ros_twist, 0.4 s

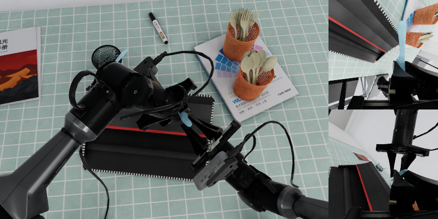R 261 -98 220, 77 63 8, 47 -65 60, 17. L 295 -84 209, 8 -50 -86, 37 -79 49, 21. Camera 66 -28 785, 38 -3 -92, -11 -99 -1

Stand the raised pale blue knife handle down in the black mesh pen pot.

right_twist: {linear: {x: 0.034, y: 0.023, z: 0.050}, angular: {x: 0.03, y: 0.17, z: 0.00}}
right_gripper: {position: 0.000}
left_twist: {linear: {x: 0.033, y: 0.164, z: 0.016}, angular: {x: 0.06, y: -0.29, z: -0.25}}
left_gripper: {position: 0.036}
